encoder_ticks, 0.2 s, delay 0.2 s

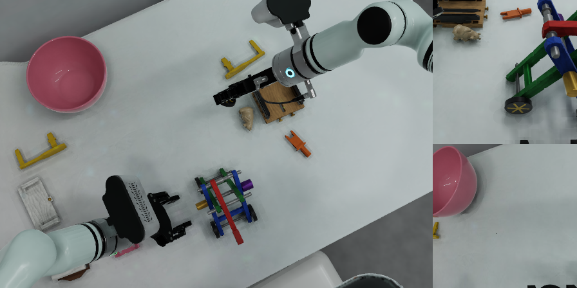R joints 39 91 -126 -53 101 46 -4, 426 -124 79, 26 56 -79, 8 -82 -56, 32. L joints -42 -92 157 60 54 34 -86, 288 52 31, -1 -61 -79, -100 3 -2, 44. Camera 171 35 949, 21 -11 -97, -47 -88 0
2491,3087,617,1451,3199,2572,2000,32,1569,997,3833,2727,2659,2437,1073,44

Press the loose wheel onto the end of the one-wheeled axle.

2463,3074,617,1434,3234,2605,2156,0,1569,997,3832,2728,2662,2438,1072,45
